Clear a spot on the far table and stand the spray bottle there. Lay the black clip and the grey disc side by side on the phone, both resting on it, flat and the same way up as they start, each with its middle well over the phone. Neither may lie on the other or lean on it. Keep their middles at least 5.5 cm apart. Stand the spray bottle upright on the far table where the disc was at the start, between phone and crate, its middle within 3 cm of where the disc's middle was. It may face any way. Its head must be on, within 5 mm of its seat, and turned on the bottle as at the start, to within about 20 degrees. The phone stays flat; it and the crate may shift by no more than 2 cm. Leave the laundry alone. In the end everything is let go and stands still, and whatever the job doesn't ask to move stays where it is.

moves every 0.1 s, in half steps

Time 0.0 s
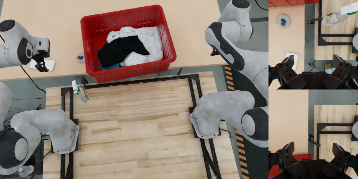C572 R609733387501600499507499400085e618649270 L379734365503600500511500401085e389649247

L505514512500504498467
L508528525499506494467
L519562554497516488470
L529596579496522482479
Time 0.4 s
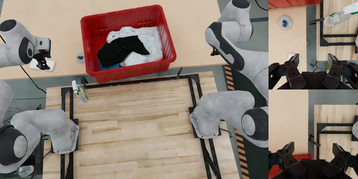C572 R609733387501600499507499400085e618649270 L380736368504600502507501400058e388647251

L537624600494528477489
L538640612490532475500
L537644620490532475500
L537644626490534475500
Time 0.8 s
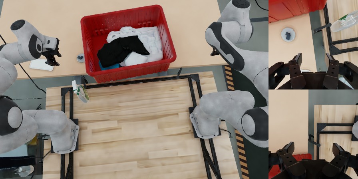C572 R609733387501600499507499400085e618649270 L386754382516599499492500400052e384642274

L535642630490534475500
L534642632492534475500
L531640629492532477500
L529636625494530479500
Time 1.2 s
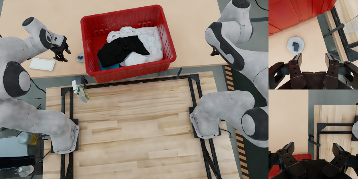C572 R609733387501600499507499400085e618649270 L391772398527596492476499403052e385644304

L526620613494528481500
L523606598495524484500
L521580576497518486500
L519558556497514488500
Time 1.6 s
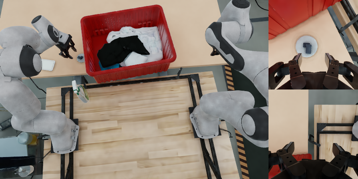C572 R609733387501600499507499400085e618649270 L394787410531594488465500406052e386653325

L513532535497510490500
L508514519497506492500
L507504511497502492500
L506502505497502494500
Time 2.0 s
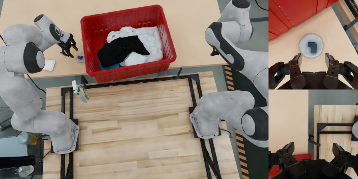C572 R609733387501600499507499400085e618649270 L394789414532594487463500407052e386656330

L506502501497502494500
L506504501499502494500
L504506500
L502506500
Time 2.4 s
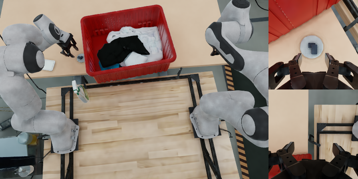C572 R609733387501600499507499400085e618649270 L395790414534593486462500407052e386656330

L502504500
hold
hold
hold
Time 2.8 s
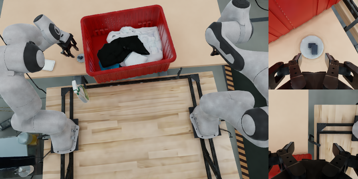C572 R609733387501600499507499400085e618649270 L395790414535593486462500407052e386657331

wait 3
L505512494
L509522493
L513530489
L509528491
L507528493
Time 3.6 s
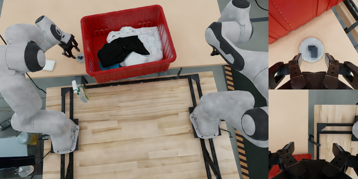C572 R609733387501600499507499400085e618649270 L397793413536592484462499407052e386658332

L505526494
L505526494
L505526494
L505526492
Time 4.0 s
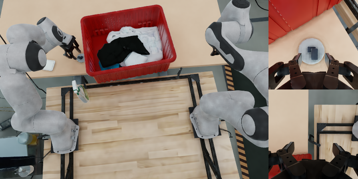C572 R609733387501600499507499400085e618649270 L398795412536592484462499407052e386659334

L505524492
L503520494
L500514496
L498510496
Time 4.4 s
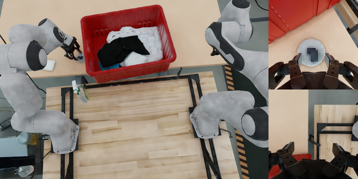C572 R609733387501600499507499400085e618649270 L399797412536592484462499407052e387659334

L498506496
L498506498
L498504496
L500502496
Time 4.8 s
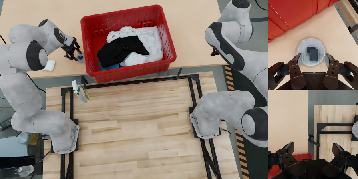C572 R609733387501600499507499400085e618649270 L399798412535593486462500407052e387659334

L500500496
L500496498
L500494498
L500494500
L498494500
